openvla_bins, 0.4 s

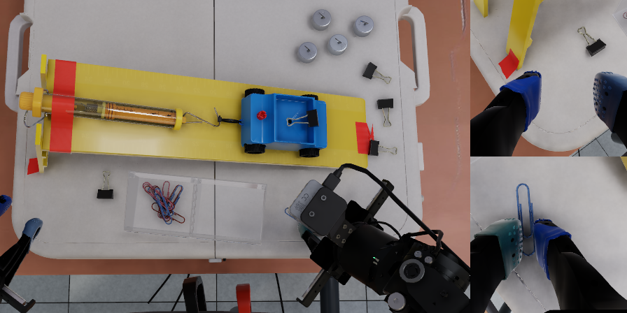R 95 83 618, -42 -19 89, 61 -78 12, 7. L -239 66 547, 43 -49 76, 82 56 -11, 37. Camera 638, -2 -16 -99

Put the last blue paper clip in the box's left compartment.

125 135 126 124 140 179 18 128 128 128 128 128 128 94
